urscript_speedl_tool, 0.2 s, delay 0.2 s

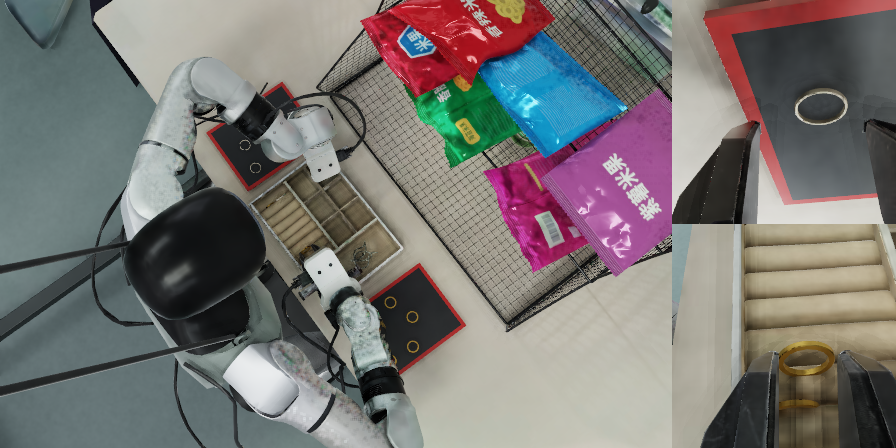R -38 1188 175, -48 52 71, 83 0 56, 18. L -58 1198 396, -17 93 33, -90 -1 -44, 34. Camera 1220, 0 98 19, 100 0 0

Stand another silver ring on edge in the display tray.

speedl(in_tool([0.004, -0.002, 0.011, 0.01, -0.01, 0.01]), a=5) # right
rq_move(215) # right
speedl(in_tool([0.003, -0.002, 0.000, 0.00, 0.00, 0.00]), a=5) # left
rq_move(147) # left
